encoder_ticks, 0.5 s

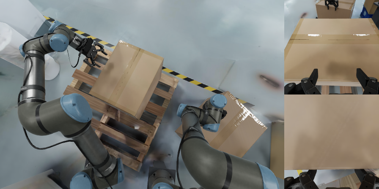R joints -102 -122 -118 -33 84 117, 463 -465 227, -9 -10 -99, -77 64 1, 88. L joints -64 -135 -60 -108 61 142, 690 238 432, -22 -65 -72, -95 32 0, 88. Camera 302 -106 1326, 21 8 -97, 12 -99 -6
885,661,709,1676,3006,3384,88,1314,516,1370,825,2738,3664,88

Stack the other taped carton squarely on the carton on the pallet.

763,741,687,1662,3095,3264,88,1314,516,1370,825,2738,3664,88
